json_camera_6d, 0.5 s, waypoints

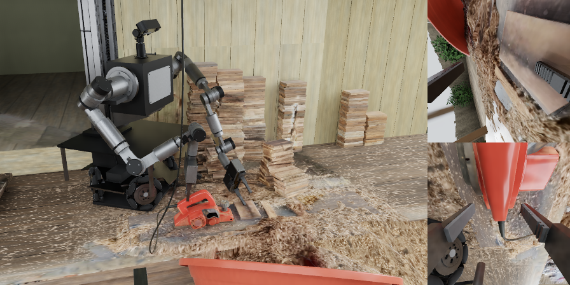R -116 230 1735, -12 94 33, 12 34 -93, 60. L 156 258 1876, 43 70 -57, -23 70 68, 91. Camera 951, 0 -94 -34
{"right": {"position": [-0.116, 0.230, 1.735], "rotation": [0.985, 0.073, 0.156, 0.121, 0.345, -0.931], "gripper": 0.060}, "left": {"position": [0.156, 0.258, 1.876], "rotation": [-0.874, 0.164, -0.458, -0.227, 0.696, 0.681], "gripper": 0.091}}

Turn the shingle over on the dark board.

{"right": {"position": [-0.116, 0.230, 1.735], "rotation": [0.985, 0.073, 0.156, 0.122, 0.345, -0.931], "gripper": 0.059}, "left": {"position": [0.152, 0.252, 1.898], "rotation": [-0.875, 0.169, -0.453, -0.227, 0.683, 0.694], "gripper": 0.092}}
